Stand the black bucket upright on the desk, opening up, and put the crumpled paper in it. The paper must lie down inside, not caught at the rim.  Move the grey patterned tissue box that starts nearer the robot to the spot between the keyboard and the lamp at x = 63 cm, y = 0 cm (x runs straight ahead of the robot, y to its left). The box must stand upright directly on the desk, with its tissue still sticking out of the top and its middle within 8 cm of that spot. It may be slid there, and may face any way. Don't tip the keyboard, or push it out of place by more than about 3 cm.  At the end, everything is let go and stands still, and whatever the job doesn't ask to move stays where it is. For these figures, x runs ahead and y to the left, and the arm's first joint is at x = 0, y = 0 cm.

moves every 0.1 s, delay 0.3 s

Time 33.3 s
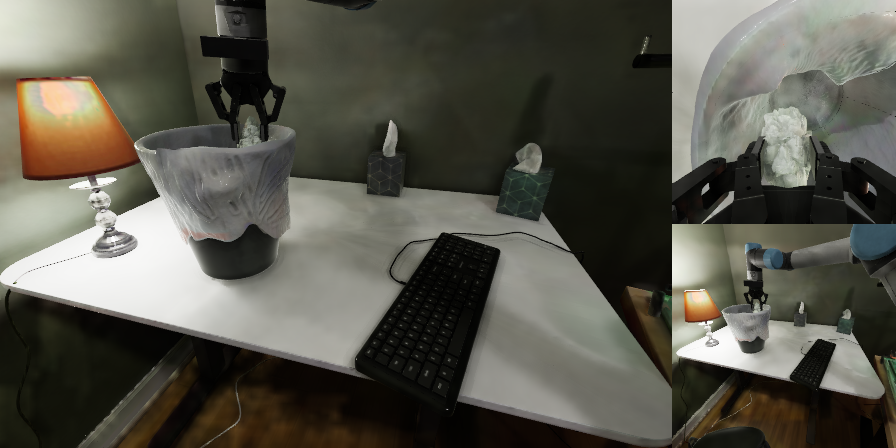C528 R458540400496600507400496494037

R484609493490509486490
R489592492492508488490
R493567493494506491490
R497542495497504495490
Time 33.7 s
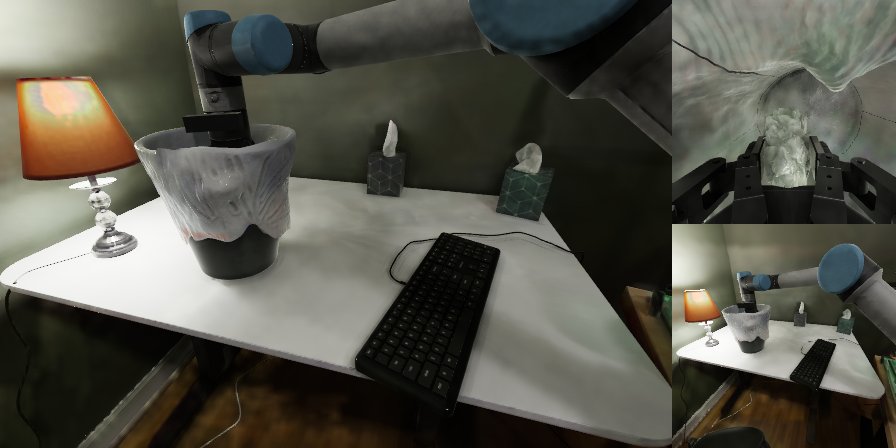C528 R451568400508600497400508503037

R499522497498502497490
R500511498
R500505498
R500502499
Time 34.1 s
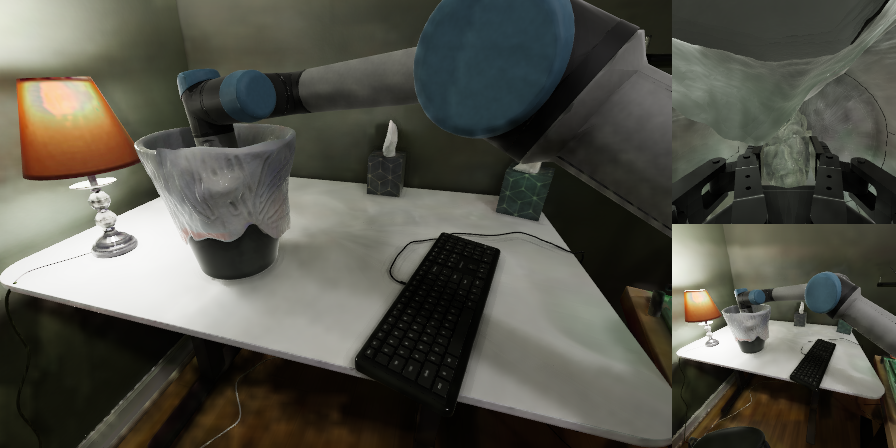C528 R449584399515599492401515507037

hold
hold
hold
R500499499500500500522
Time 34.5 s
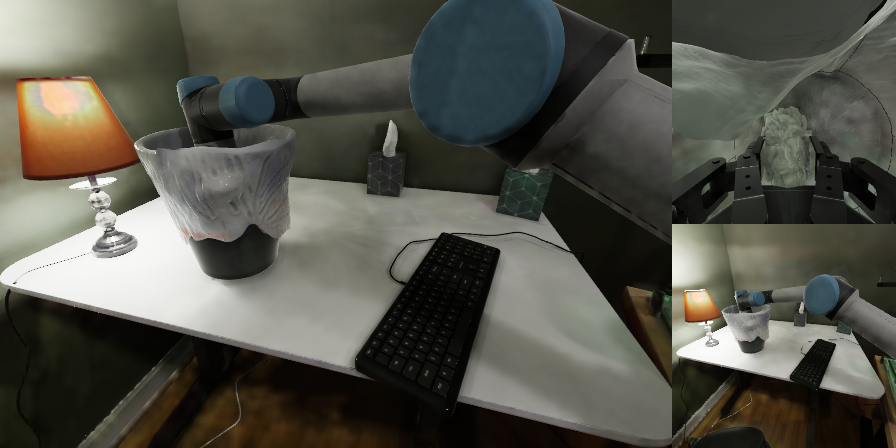C528 R449585399515598491402516507037

R500499500500500500522
R500499500500500500522
R500499500500500500522
R500499500500500500517
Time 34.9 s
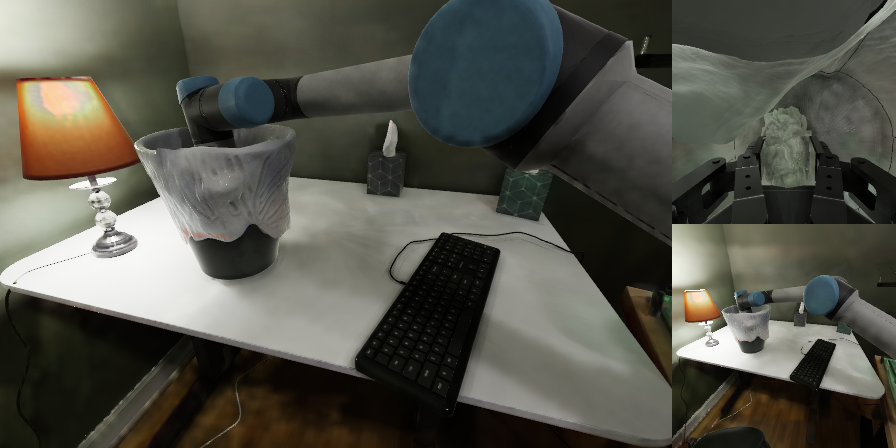C528 R449585398516598491402516507037

hold
hold
hold
R499491501502500502500
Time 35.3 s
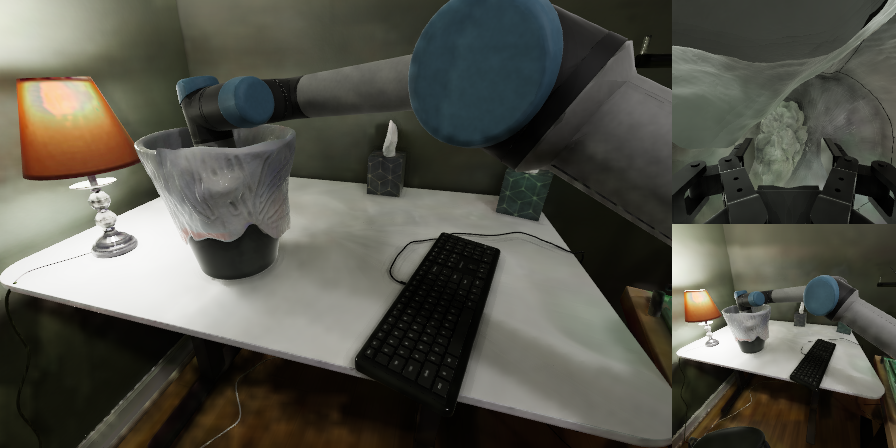C528 R449585398516598491402516507058

R498471504505500506500
R499440506509501512500
R502405507514502518500
R509375505519502524500
R510395503516502520500
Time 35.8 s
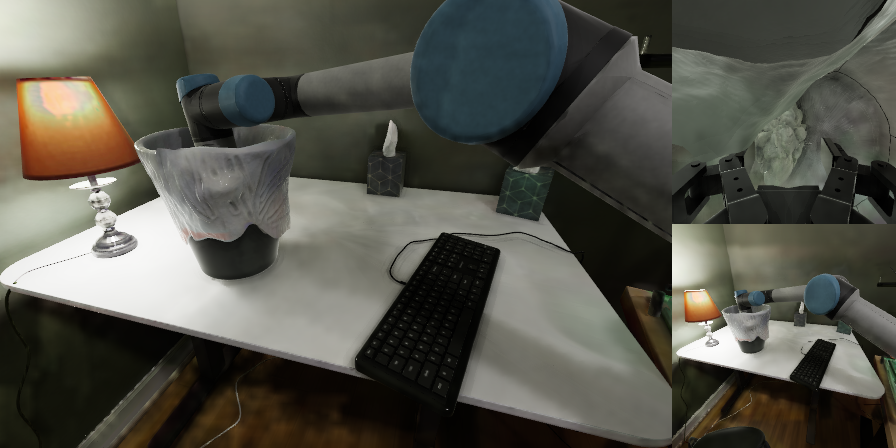C528 R449582399513599493401514507058

R519383498518502523500
R529380492519502524500
R537377486520503525500
R532403487516502520500
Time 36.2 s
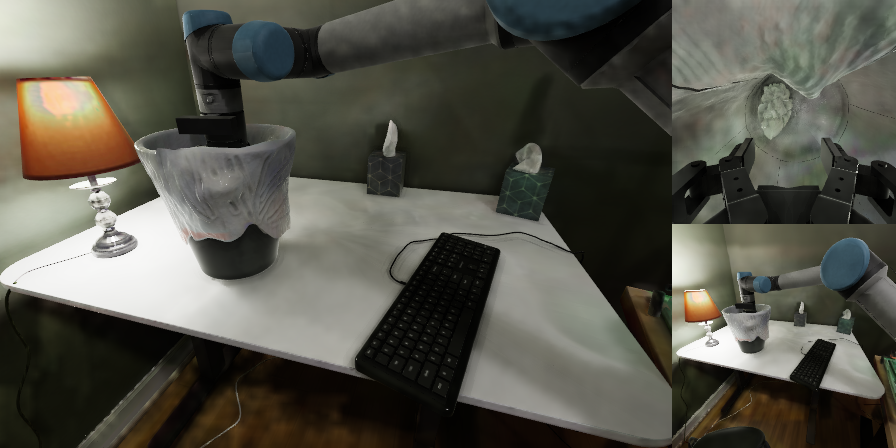C528 R449559400498600505400497509058

R533415485515502518500
R528437487511502514500
R521457491508501510500
R514473495505501506500
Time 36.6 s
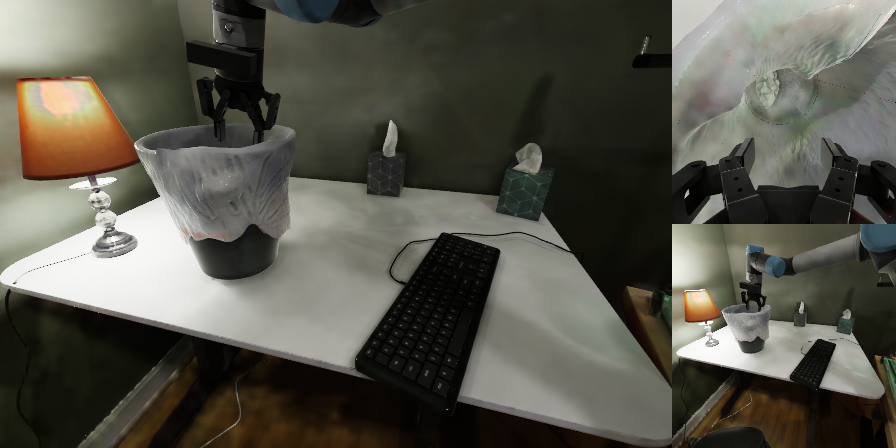C528 R456530397478595521403475509058

R509486498503501503500
R506493500
R504496501
R503498501
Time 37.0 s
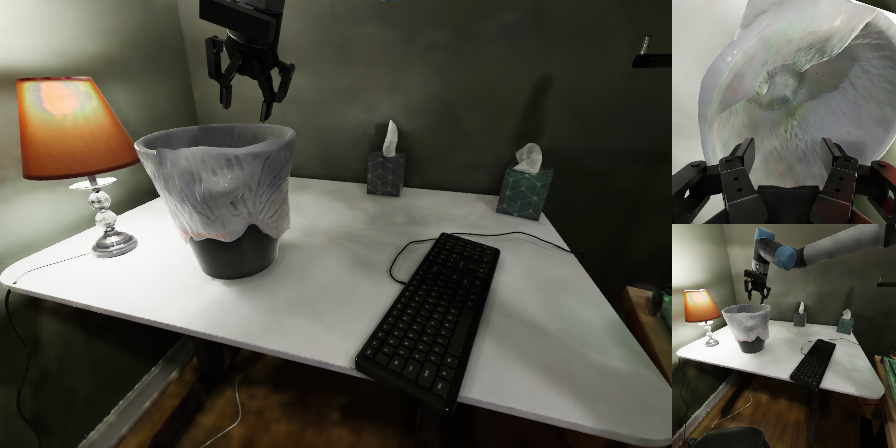C528 R460520394471592527406467507058

R503498501
R502499501
hold
hold
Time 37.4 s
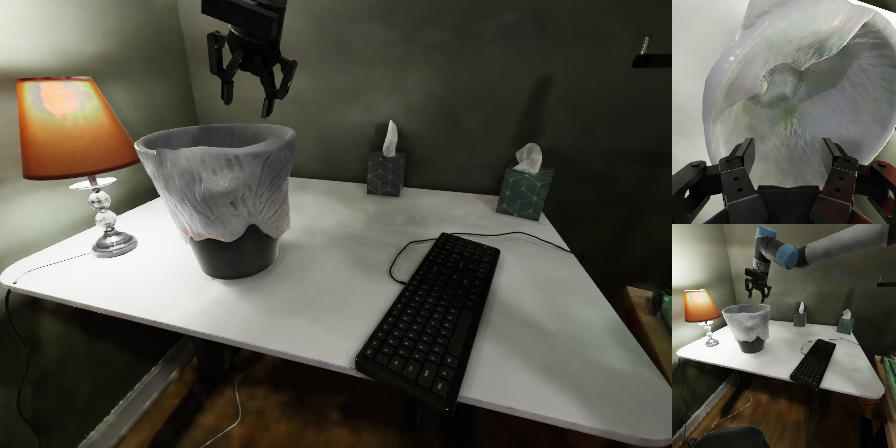C528 R461519394470591528406467508058

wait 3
R503502504499501500500
R514506515498503500500
R532513531496507501500
R555521550494512501500
R580529567491517502500
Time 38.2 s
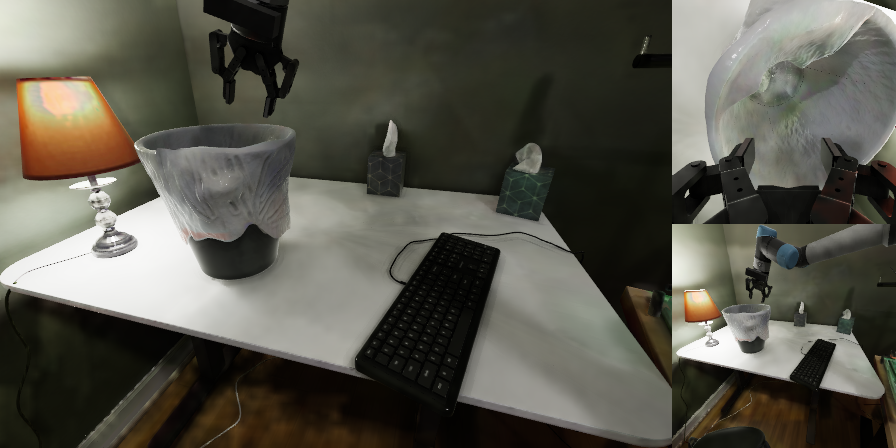C528 R462519395470591528406467508058

R606537580489523503500
R590530564491519503500
R609535568490522504500
R628540568489526506500
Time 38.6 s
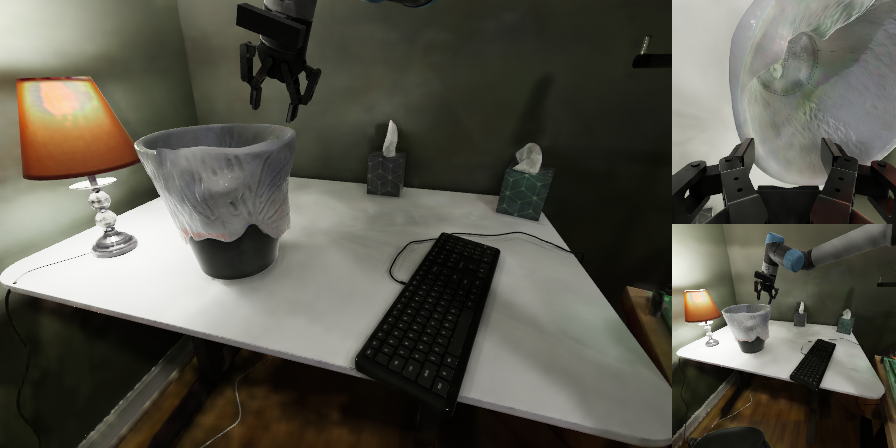C528 R473523405472592527407467518058

R606533553491521505500
R628539553489526506500
R596529536492520505500
R621536535490525507500
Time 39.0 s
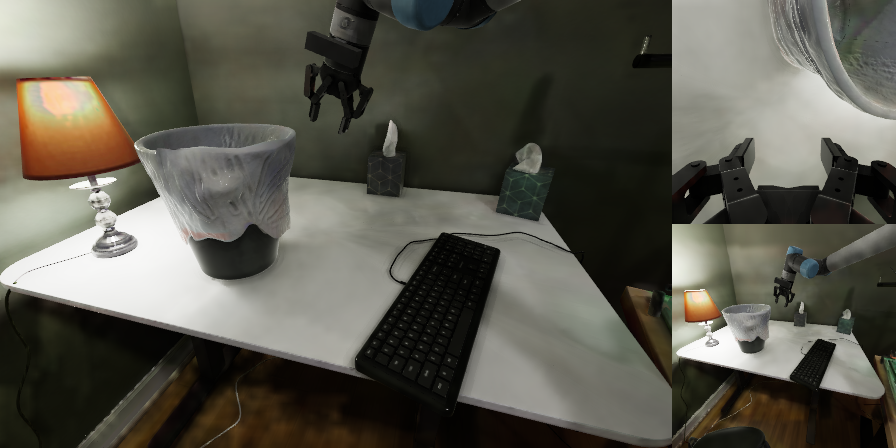C528 R503533425474594523415466540058

R644542529488531509500
R620535521490526508500
R639541513489530510500
R602530506492523508500
